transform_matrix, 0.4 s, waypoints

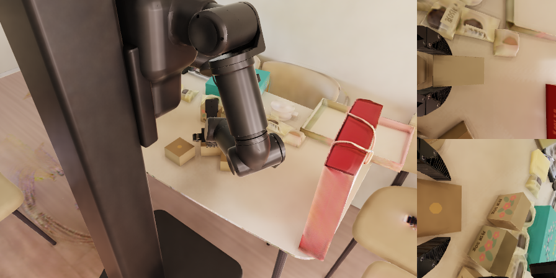R 299 28 40, 55 43 -71, 62 -78 1, 97. L 450 -58 74, 4 -49 -87, -100 -7 -1, 51. Camera -519 -587 905, 61 47 -65, 61 -79 0
right matrix: 0.554 0.625 0.550 0.299 0.450 -0.781 0.434 0.028 0.700 0.007 -0.714 0.040; gripper: 0.097
left matrix: 0.054 -0.998 0.038 0.450 -0.867 -0.066 -0.495 -0.058 0.496 -0.006 -0.868 0.074; gripper: 0.051

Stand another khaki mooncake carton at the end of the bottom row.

right matrix: 0.547 0.628 0.554 0.304 0.442 -0.778 0.446 0.032 0.711 0.001 -0.703 0.036; gripper: 0.088
left matrix: 0.056 -0.998 0.036 0.449 -0.867 -0.067 -0.494 -0.057 0.495 -0.004 -0.869 0.067; gripper: 0.065
